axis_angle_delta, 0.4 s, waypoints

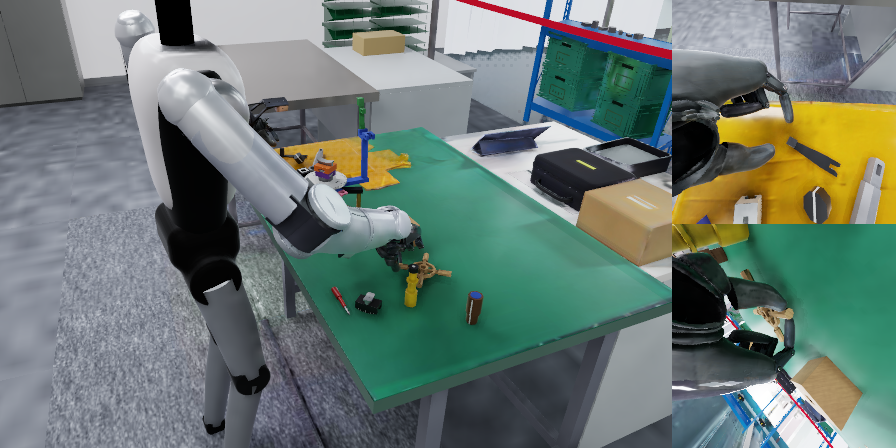R 444 -278 18, 25 -23 -94, 67 74 0, 11, tips 61 135 57, 40 126 139, 26 99 68, 2 107 72, -20 113 68. L 425 513 58, 55 -33 -76, -52 -85 0, 35, tips 52 -123 93, 5 -136 149, -8 -97 68, -29 -99 69, -49 -97 67. Camera -161 -1176 768, 38 77 -51, 90 -44 0

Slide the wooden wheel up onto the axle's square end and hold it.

right position: -0.5 0.7 2.5; rotation: 0.47 -0.03 -0.88 0.4; gripper: 0.0; middle: 0.0 0.0 0.0; ring: 0.0 0.0 0.0
left position: 0.0 0.0 -0.1; rotation: 0.78 0.24 0.58 0.1; gripper: 3.3; thumb: 0.0 0.0 0.0; index: 0.0 0.0 0.0; little: 0.0 0.0 0.0
